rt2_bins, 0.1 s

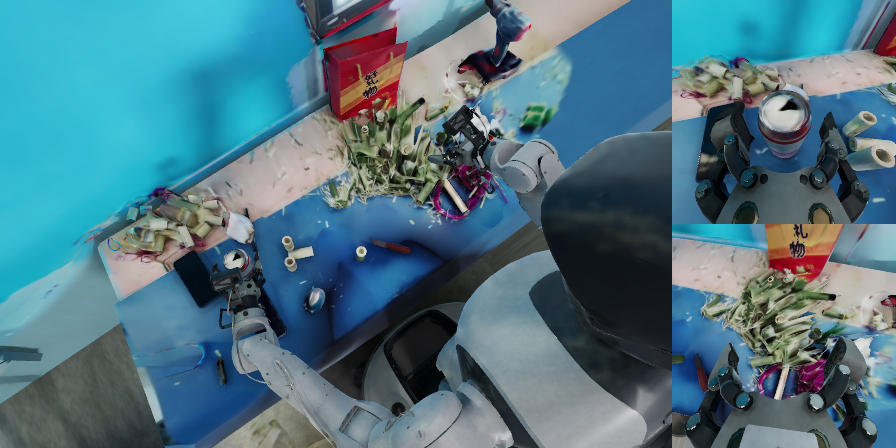R 449 -246 184, 79 12 -60, 16 -99 1, 121. L 531 356 87, 93 -30 -20, -30 -95 0, 96. Camera 183 292 1140, 25 -18 -95, -59 -81 0

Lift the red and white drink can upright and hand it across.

0 128 128 128 128 128 128 0 128 128 128 128 128 128 140
